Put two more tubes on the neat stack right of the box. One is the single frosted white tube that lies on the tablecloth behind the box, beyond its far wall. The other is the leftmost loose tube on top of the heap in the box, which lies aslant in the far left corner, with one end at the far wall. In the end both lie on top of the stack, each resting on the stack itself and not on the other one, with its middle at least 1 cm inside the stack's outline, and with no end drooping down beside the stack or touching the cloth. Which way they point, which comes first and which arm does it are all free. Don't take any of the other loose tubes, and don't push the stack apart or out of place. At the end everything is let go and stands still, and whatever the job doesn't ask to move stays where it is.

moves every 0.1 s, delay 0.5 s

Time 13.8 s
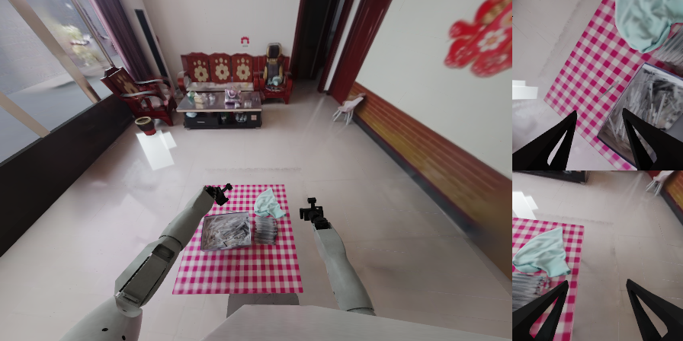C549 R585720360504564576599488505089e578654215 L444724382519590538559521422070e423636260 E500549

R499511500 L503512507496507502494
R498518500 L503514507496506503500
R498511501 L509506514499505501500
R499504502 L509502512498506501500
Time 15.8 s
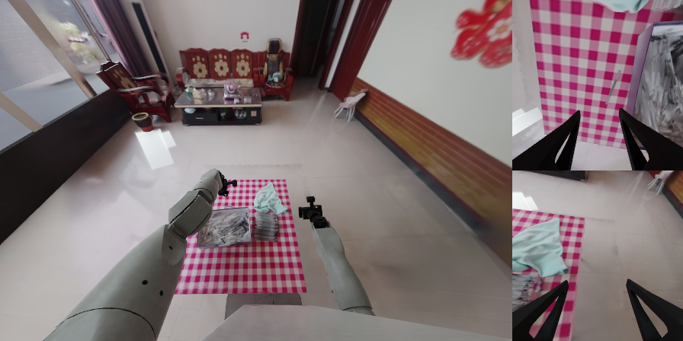C549 R583716362504564577599488505089e577654215 L446724392513599509516507401060e453612297 E500549

R501511499 L502514507499507502500
R502510499 L501512504497503501500e504519507
R502508499 L501517503498506502500
R501506500 L501517504496506502500
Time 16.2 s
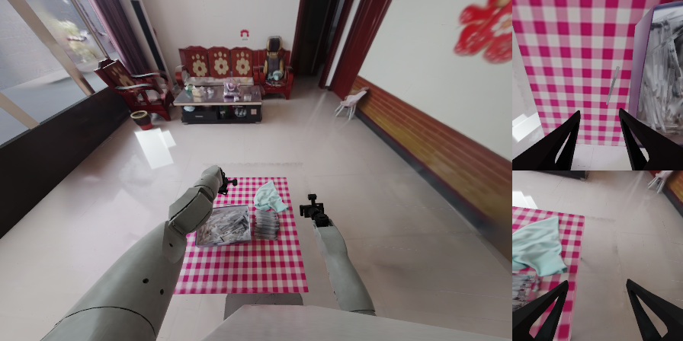C549 R584709361504564577599487505089e578654213 L446720392511599503507502400060e453610299 E500549

R501508499 L503521503498507502500
R500508499 L503516505497505501500
R501508498 L502512505497503500500
R501507499 L501508504
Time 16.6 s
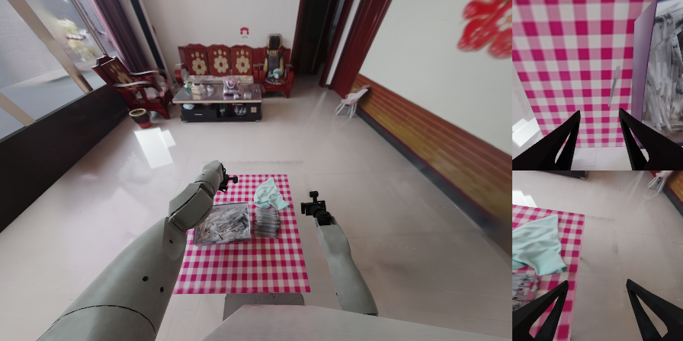C549 R584701361504564577599487505089e578654212 L446714394509600498501498400060e454607301 E500549

R501506499 L501513503498504501500
R501505499 L501518497497506502500
R501503500 L502520496496506503500
R501505499 L503517498498504501500
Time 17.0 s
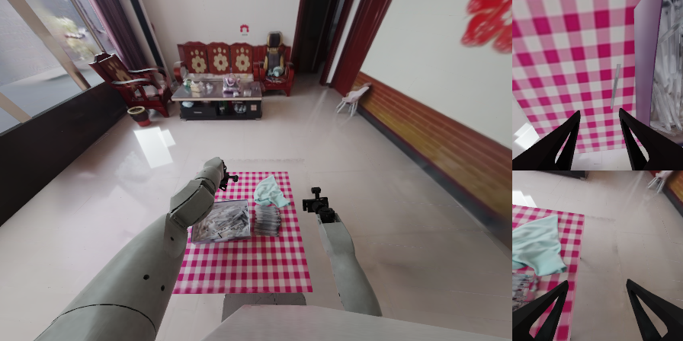C549 R584692361505564577599487505089e579654212 L446710394506600494493494400060e455605302 E500549

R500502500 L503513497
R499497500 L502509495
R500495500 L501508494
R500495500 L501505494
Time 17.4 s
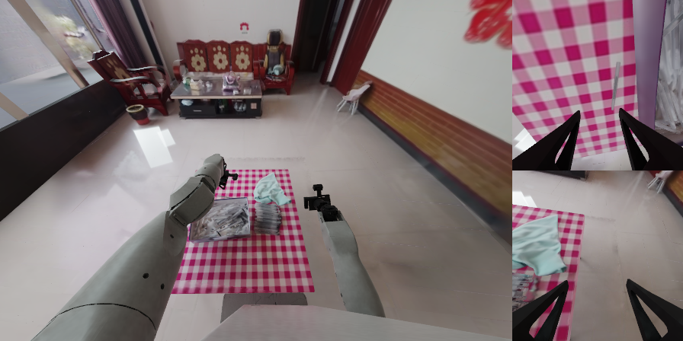C549 R584685361504564577599487505089e580653211 L446706394504599490488491401060e455603303 E500549

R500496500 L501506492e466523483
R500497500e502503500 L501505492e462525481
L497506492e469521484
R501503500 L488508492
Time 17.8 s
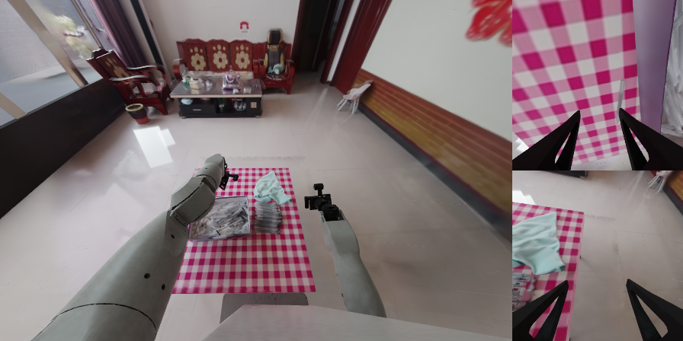C549 R584684361504564577599487505089e580654211 L446707393503599489486490402060e455604303 E500549

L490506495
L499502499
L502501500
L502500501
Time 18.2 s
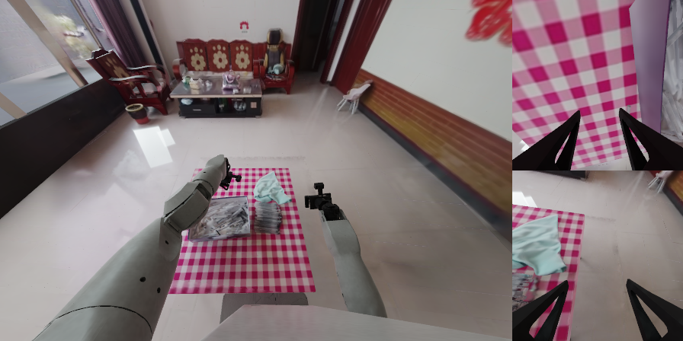C549 R584682361504563577599488505089e580654211 L451707392504599490483491402060e449608299 E500549

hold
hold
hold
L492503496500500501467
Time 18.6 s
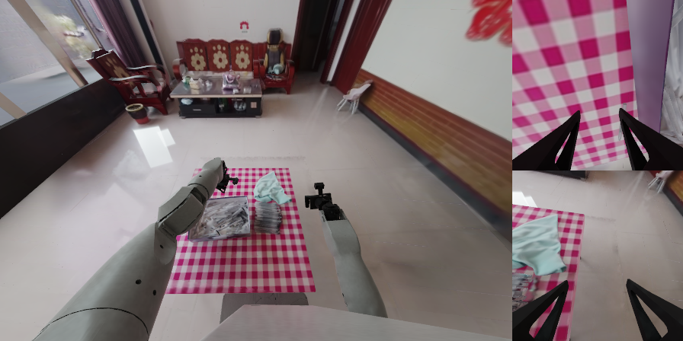C549 R584682361504563577599488505089e580654211 L446710389503599489485489402060e446611297 E500549

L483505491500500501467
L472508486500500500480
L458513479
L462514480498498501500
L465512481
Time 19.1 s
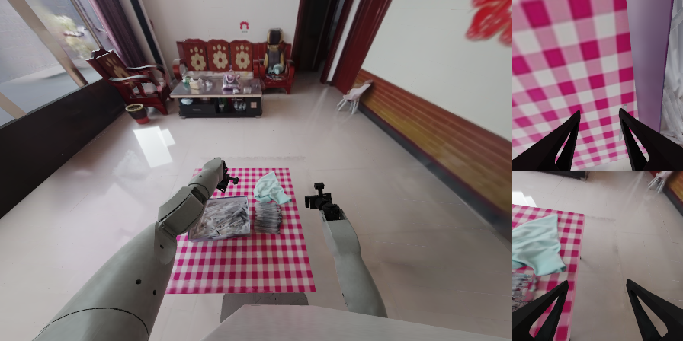C549 R584682361504563577599488505089e580654211 L447710390503599489485489402053e445611297 E500549

L469510483
L477507487
L478508488
L478509489500499501500
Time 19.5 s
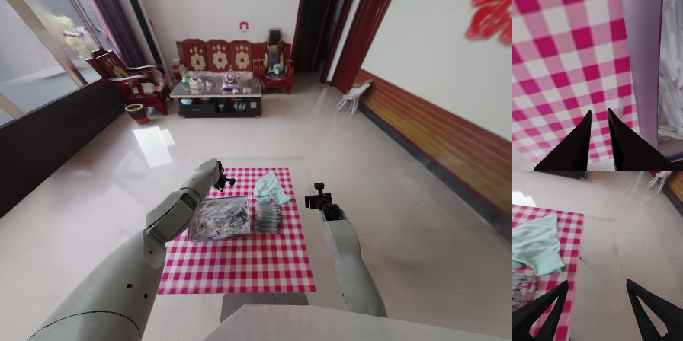C549 R584682361504563577599488505089e580654211 L439710386503599490484490402025e436614293 E500549

L480510489
L485509491
L491509495
L495510497
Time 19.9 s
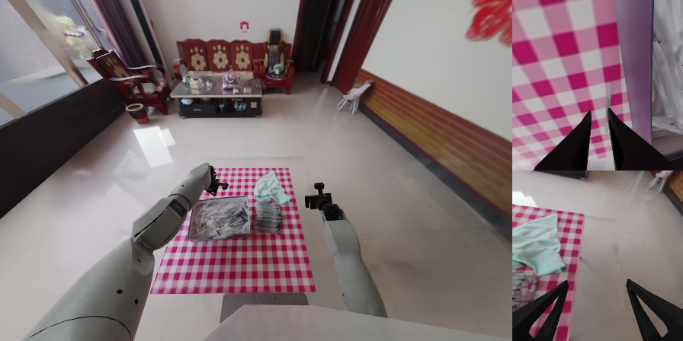C549 R584682361504563577599488505089e580654211 L429713381503599489486489402025e428616288 E500549

L496511497
L500510498
L502507500
L502507500
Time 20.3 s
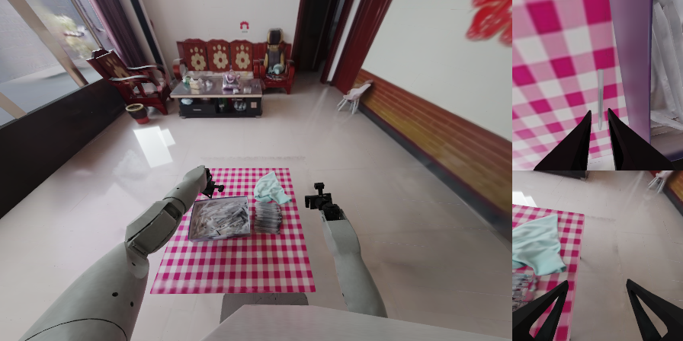C549 R584682361504563577599488505089e580654211 L423715378502599489486489402025e425617286 E500549

L501508501
L500507500
L501504500500501500480
L500503500500501500480
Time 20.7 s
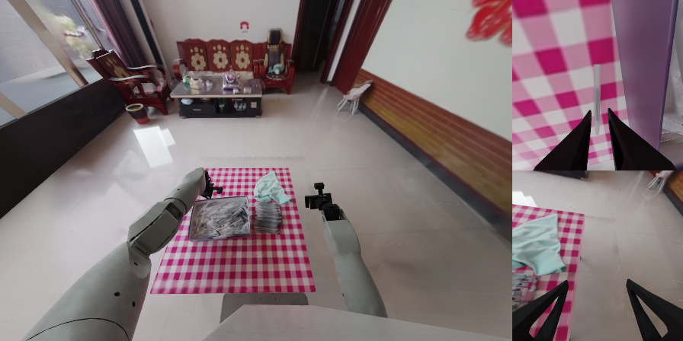C549 R584683361504563577599488505089e580654211 L421719377502599488487489401025e427617286 E500549

L499502499500500500490
L499503498
L498503498
hold
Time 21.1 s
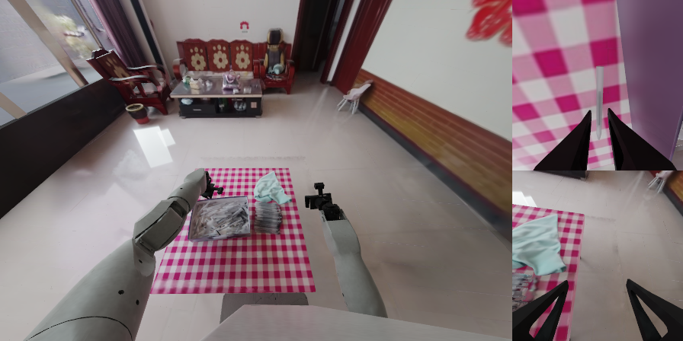C549 R584683361504563577599488505089e580654211 L422721377503599489487489401020e430617288 E500549

hold
hold
hold
hold
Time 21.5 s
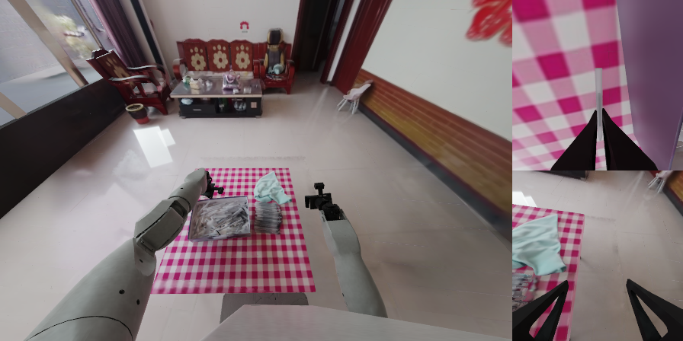C549 R584683361504563577599488505089e580654211 L422721378503599489487489401008e430617288 E500549

L499489500
L499478500
L495461500
L491449500
L498444498
L508448495
L523469493
L532491489501500499500
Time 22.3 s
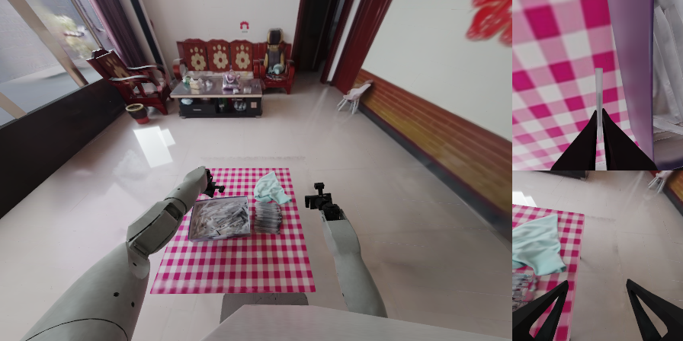C549 R584683361504563577599488505089e580654211 L425714378503599489485489402008e424617285 E500549

L539504484
L526507486
L525504490501500500500
L530502491
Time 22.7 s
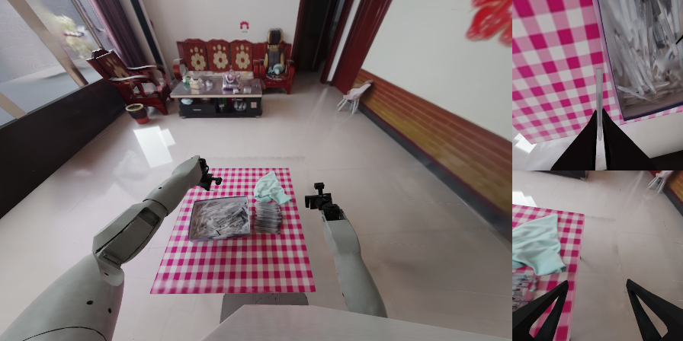C549 R584683361504563577599488505089e581654211 L425693377502599490487490401008e410614279 E500549

L538501489
L525502492e499501500
L527503491501500499500e500501500
L529501491
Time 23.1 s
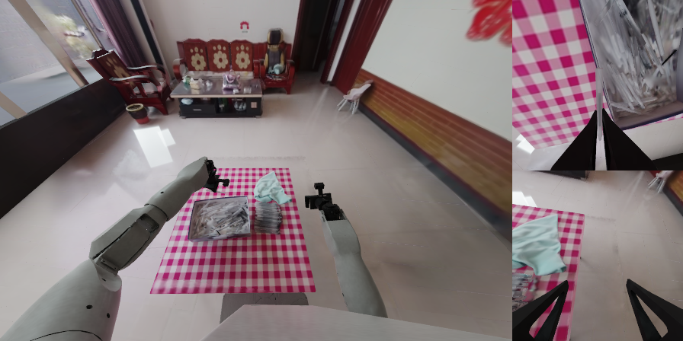C549 R584683361504563577599488505089e581654211 L437693372503599490487490401008e409617276 E500549

L533498491
L524501493
L528502492501500500500
L533503489
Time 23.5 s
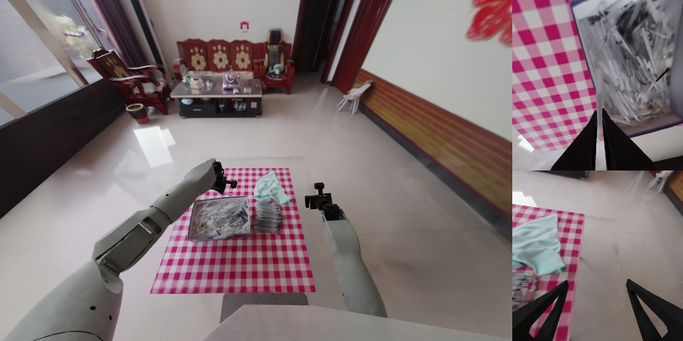C549 R584683361504563577599488505089e581654211 L449693369503600491487492401008e410618275 E500549

L538504486501500500500
L529503490
L529502491e505502503
L531502490501499499500e506502504
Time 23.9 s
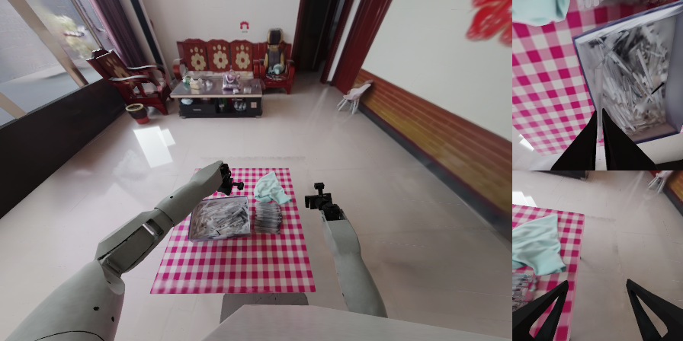C549 R584683361504563577599488505089e581654211 L459691367503600494488494401008e411620274 E500549

L535501489
L525498495
L528499494
L532500492501499500500
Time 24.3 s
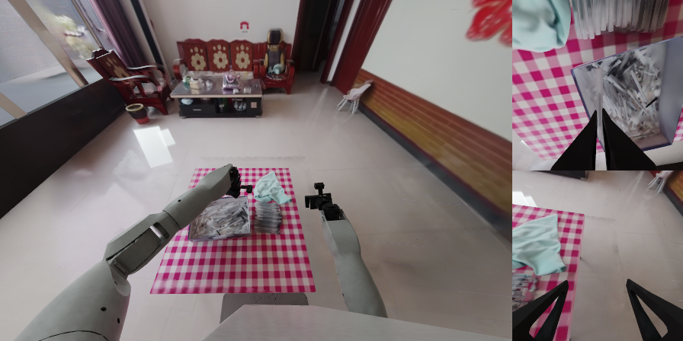C549 R584683361504563577599488505089e581654211 L471693363503600495488495401008e415622274 E500549

L538502489
L531501491
L530500491501501499500
L532501491
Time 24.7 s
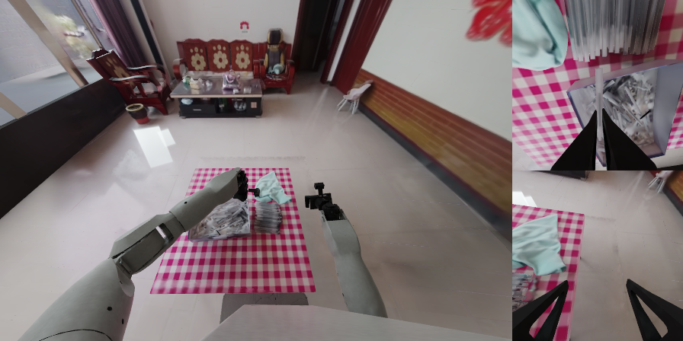C549 R584683361504563577599488505089e581654211 L481694359504600495490495401008e418623274 E500549

L535502490
L528501491
L531503490501500499500
L529505492
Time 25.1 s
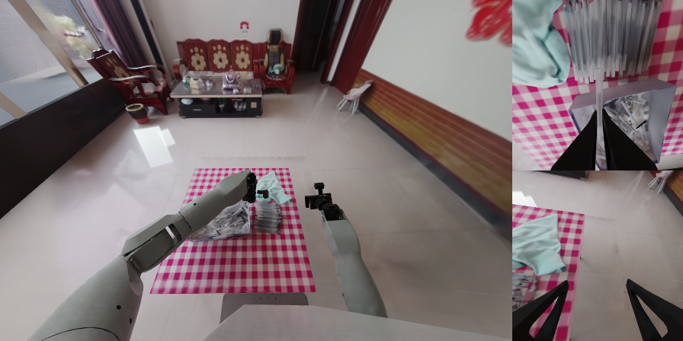C549 R584683361504563577599488505089e581654211 L493693356504600496490497401008e423625275 E500549

L528507491
L526506491
L519504493
L513505496501499500500
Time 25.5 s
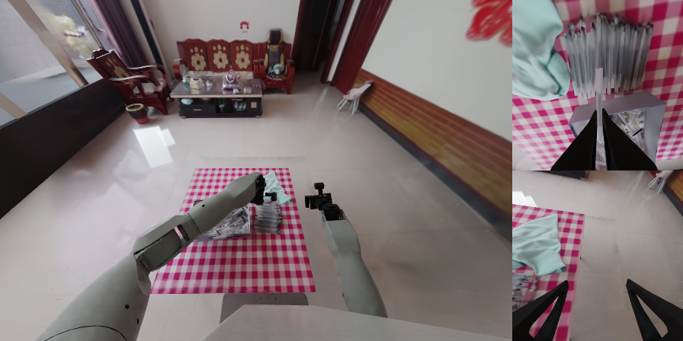C549 R584683361504563577599488505089e581654211 L504693352504600498490498400008e428627276 E500549

L510507497
L509508496
L509507495e511510493
L509506496e512510492
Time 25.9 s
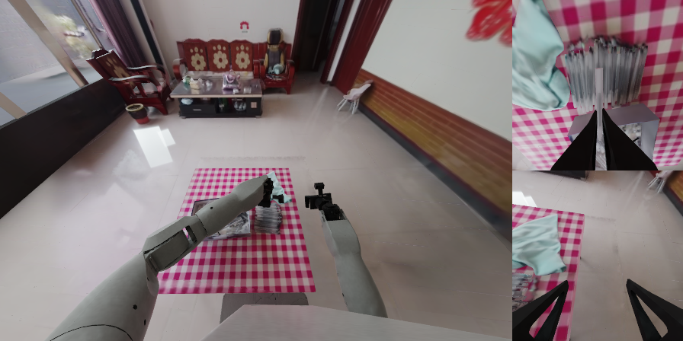C549 R584683361504563577599488505089e581654211 L514695350504600499491499400008e433629276 E500549

L510507494
L509507495
L508506497
L505504498
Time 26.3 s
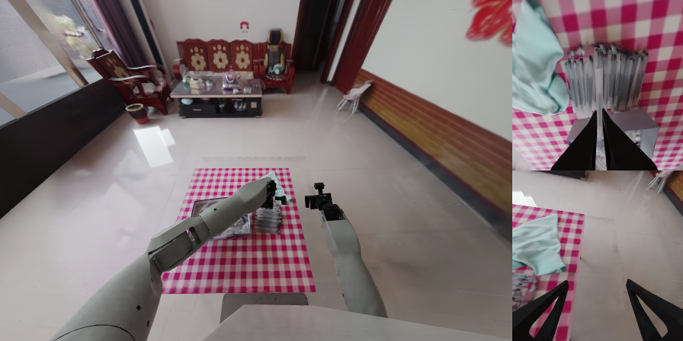C549 R584683361504563577599488505089e581654211 L516696349504600500492500400008e436630275 E500549

L503502498e504505495
L501502499e502505495
L503502497
L503501498
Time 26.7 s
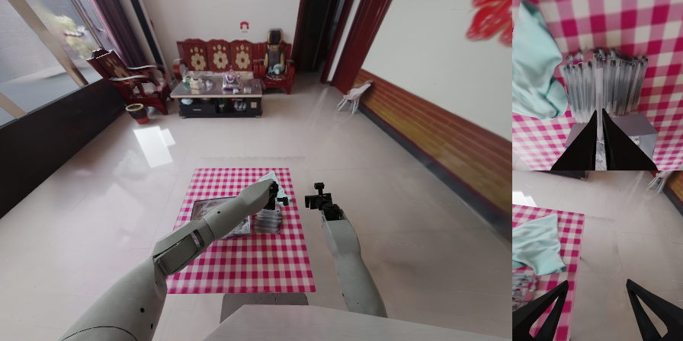C549 R584683361504563577599488505089e581654211 L519698348504600500493500400008e439632274 E500549

L502501499
hold
hold
hold
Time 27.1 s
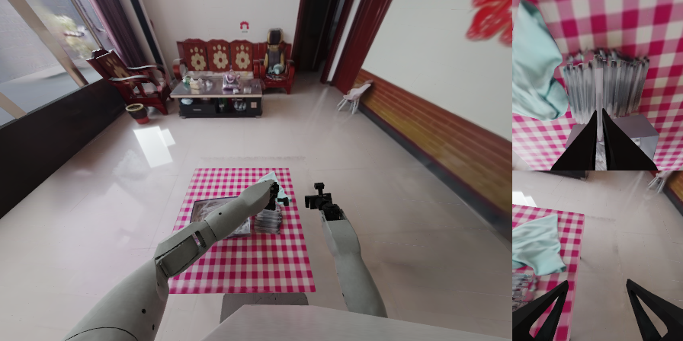C549 R584683361504563577599488505089e581654211 L519699348503600500493501400008e441633273 E500549

hold
hold
L497508498501500500500
L494514497
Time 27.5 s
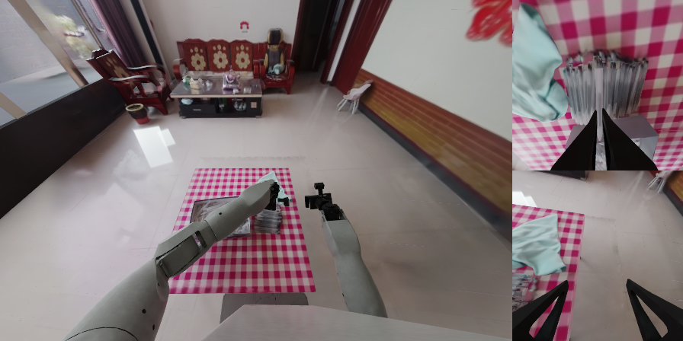C549 R584683361504563577599488505089e581654211 L520699348504600500493500400008e441634273 E500549

L494513496
L495513497
L496512500e504509489
L495512500e505510488
L498510497500500499500
L502511494
L501509498
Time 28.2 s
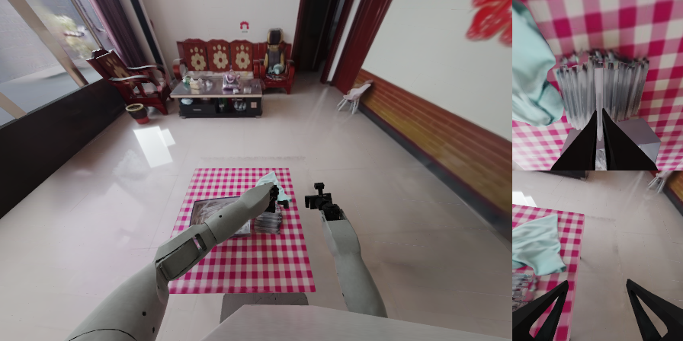C549 R584683361504563577599488505089e581654211 L519703346504600500492500400008e441635271 E500549

L500509500
L500508501
L501506500e507507493
L500504499500499500510e506506493
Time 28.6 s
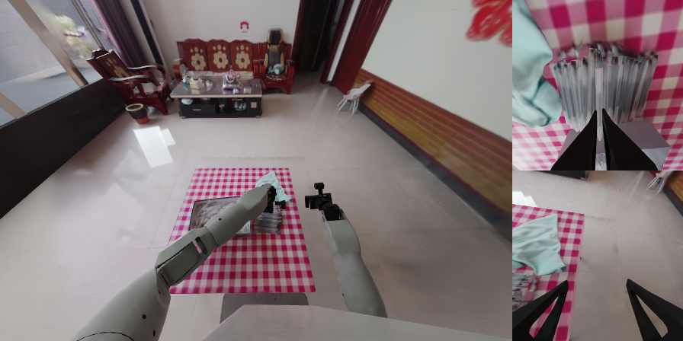C549 R584683361504563577599488505089e581654211 L517706347504600501492501400008e442637268 E500549

L502503498500499500510
L502503497500500500508
hold
hold
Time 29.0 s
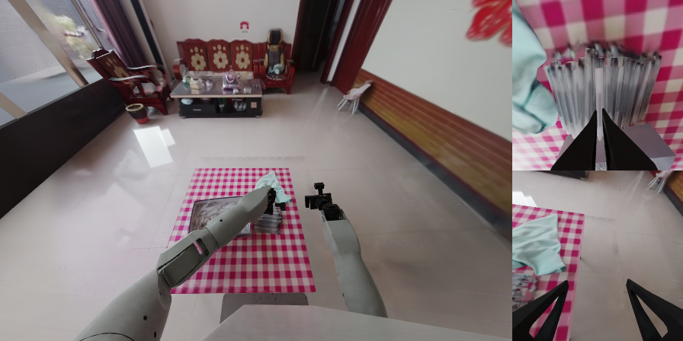C549 R584683361504563577599488505089e581654211 L517709347504600501492501400008e443638267 E500549

hold
hold
hold
hold
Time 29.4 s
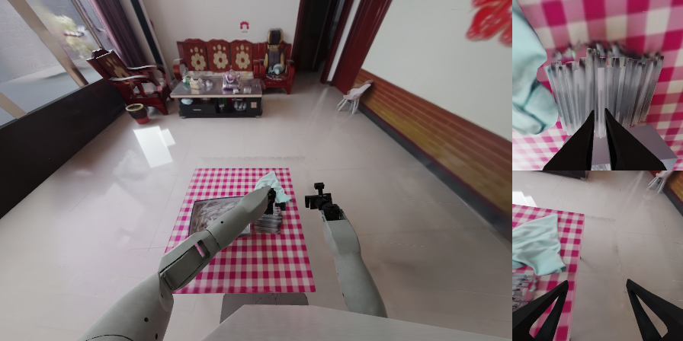C549 R584683361504563577599488505089e581654211 L517709347505600501492501400016e445639265 E500549

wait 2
L499490501
L498479501
L490467503500499500500
L479462506501496500500
L466473511503491498500
L458488511503488497500
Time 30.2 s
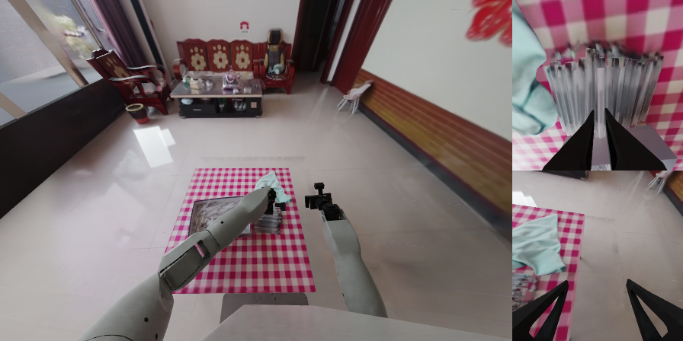C549 R584683361504563577599488505089e581654211 L517709346505600501492501400016e444639265 E500549

L460499505502488498500
L461508496500489498505e484510474
L464507496500489497505e489512472
L465505499501488497500
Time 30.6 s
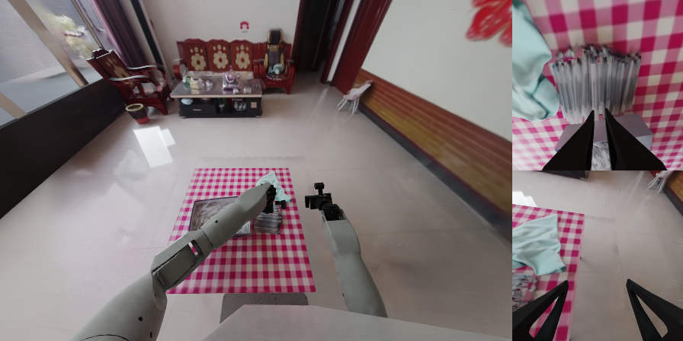C549 R584683361504563577599488505089e581654211 L515697345506600500495500400016e438638265 E500549

L465506498501489497500
L461504501501488497500
L458502503501488497500
L460503501501489497500e498510476
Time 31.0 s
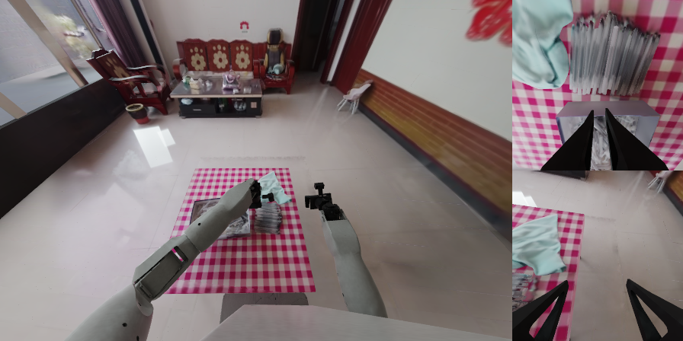C549 R584683361504563577599488505089e581654211 L499695349510599505512504401019e430638260 E500549

L463504499501489497500e504512475
L467507498501489497500
L473507496500490496505
L469504499500490496505
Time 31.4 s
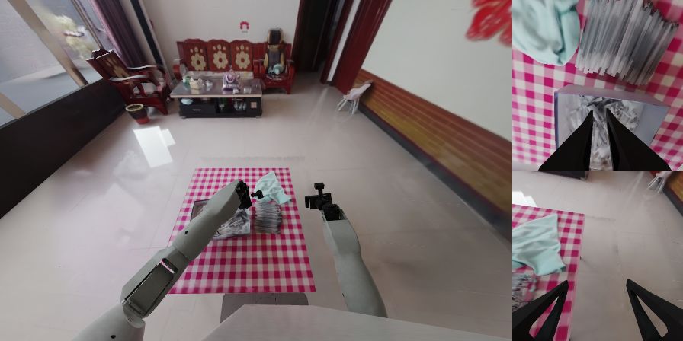C549 R584683361504563577599488505089e581654211 L485695351514599510528505404020e426641251 E500549

L464502503501490497500e506507485
L463502503501490498500e510508486
L466503502501490497500
L474506498500491496500
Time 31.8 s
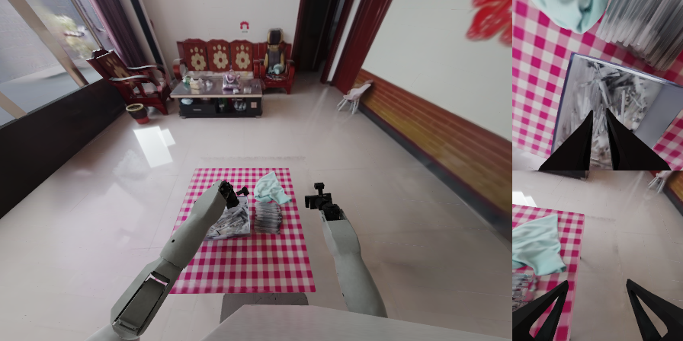C549 R584683361504563577599488505089e581654211 L469695352516598514544506410021e424643243 E500549

L469506499501491496500
L464503502501491497500e509506493
L464503503501491498500e511506496
L471504503501491497505
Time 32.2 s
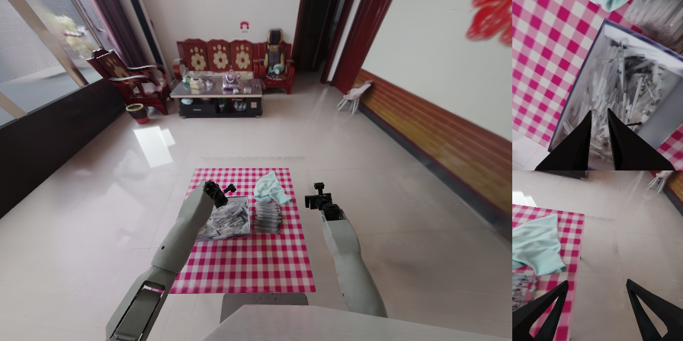C549 R584683361504563577599488505089e581654211 L452694355517597519558506419024e425645238 E500549

L478505501500493496505
L477505501500494497500
L478503502501495499500e509504501
L487502502501497499500e512505502
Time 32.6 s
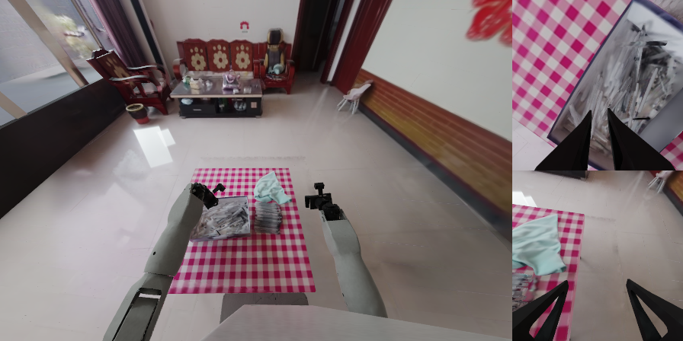C549 R584683361504563577599488505089e580654211 L438695355518596523568505427024e425646234 E500549

L494503501500497498500
L498505500500497497500
L493503501501496498500
L491502502501496499500e513504503
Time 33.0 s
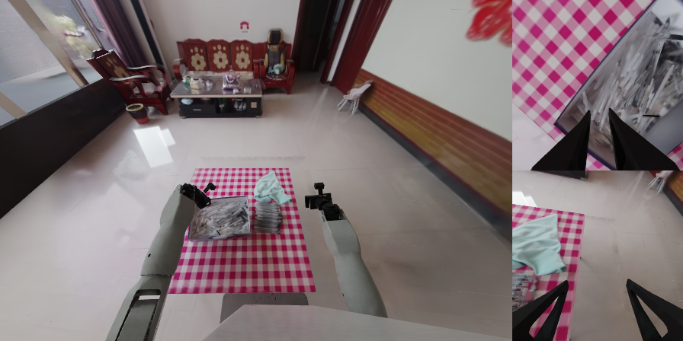C549 R584683361504563577599488505089e580654211 L427696356519595526575503434028e427647234 E500549

L493502501500497499500e515504504
L498503501500497498500
L500503502
L497502502501498499500
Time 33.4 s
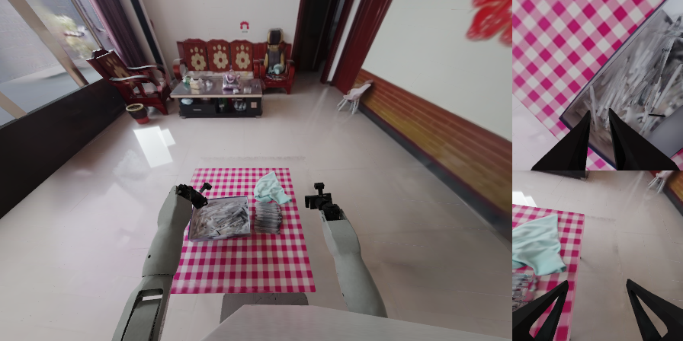C549 R584683361504563577599488505089e580654211 L424696356519594527578502438028e430648235 E500549

L497501501e509503503
Le508502503
L504500501
L504500502
